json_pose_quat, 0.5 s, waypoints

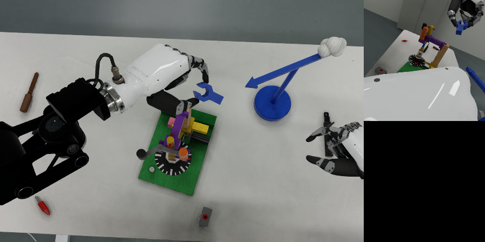R 368 -221 262, 3 95 -30, 92 9 38, 26, tips -42 130 183, -42 176 195, -48 131 147, -67 136 137, -87 143 129. L 448 -11 329, -8 -77 -63, 85 -38 36, 31, tips 18 108 196, 16 174 200, 28 130 154, 49 134 148, 71 139 144. Camera 195 9 956, 30 2 -96, 6 -100 0
{"right": {"position": [0.368, -0.221, 0.262], "rotation": [0.318, -0.451, -0.668, -0.499], "gripper": 0.026, "thumb": [-0.042, 0.130, 0.183], "index": [-0.042, 0.176, 0.195], "middle": [-0.048, 0.131, 0.147], "ring": [-0.067, 0.136, 0.137], "little": [-0.087, 0.143, 0.129]}, "left": {"position": [0.448, -0.011, 0.329], "rotation": [0.355, 0.797, 0.427, -0.239], "gripper": 0.031, "thumb": [0.018, 0.108, 0.196], "index": [0.016, 0.174, 0.200], "middle": [0.028, 0.130, 0.154], "ring": [0.049, 0.134, 0.148], "little": [0.071, 0.139, 0.144]}}

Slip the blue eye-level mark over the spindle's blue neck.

{"right": {"position": [0.360, -0.133, 0.295], "rotation": [0.295, -0.350, -0.598, -0.658], "gripper": 0.033, "thumb": [-0.042, 0.131, 0.183], "index": [-0.042, 0.175, 0.195]}, "left": {"position": [0.398, -0.029, 0.337], "rotation": [0.449, 0.775, 0.383, -0.229], "gripper": 0.000}}
